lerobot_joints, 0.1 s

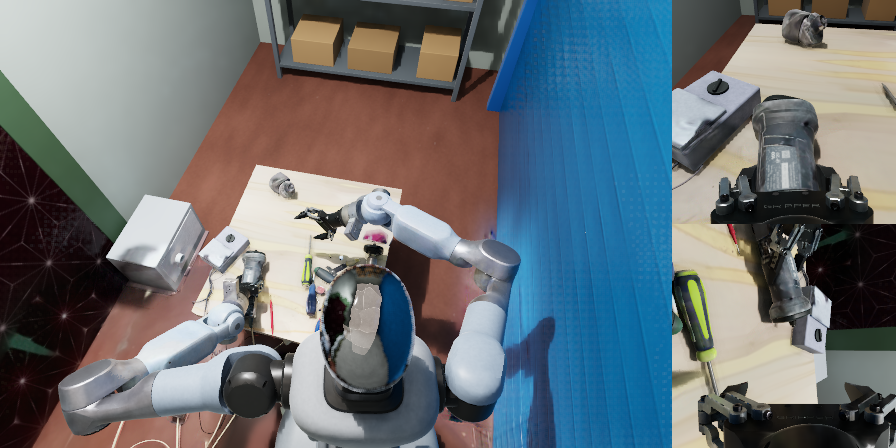R joints 11 67 -51 78 -15 22 -34, 549 181 153, 14 80 -59, 20 56 81, 103. L joints 97 -11 -25 -121 -78 2 -31, 429 361 35, 77 -1 -63, -2 -100 -1, 63. Camera -171 25 1275, 55 4 -83, 3 -100 -2
{"right_j1.pos": 11.1, "right_j2.pos": 67.1, "right_j3.pos": -51.1, "right_j4.pos": 78.5, "right_j5.pos": -14.7, "right_j6.pos": 22.3, "right_j7.pos": -33.7, "right_grip.pos": 100, "left_j1.pos": 96.8, "left_j2.pos": -10.9, "left_j3.pos": -25.0, "left_j4.pos": -121.3, "left_j5.pos": -77.6, "left_j6.pos": 2.4, "left_j7.pos": -31.2, "left_grip.pos": 61}

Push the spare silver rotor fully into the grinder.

{"right_j1.pos": 11.1, "right_j2.pos": 67.1, "right_j3.pos": -51.1, "right_j4.pos": 78.5, "right_j5.pos": -14.7, "right_j6.pos": 22.3, "right_j7.pos": -33.7, "right_grip.pos": 100, "left_j1.pos": 95.0, "left_j2.pos": -12.4, "left_j3.pos": -23.1, "left_j4.pos": -120.8, "left_j5.pos": -76.7, "left_j6.pos": 2.9, "left_j7.pos": -30.4, "left_grip.pos": 22}
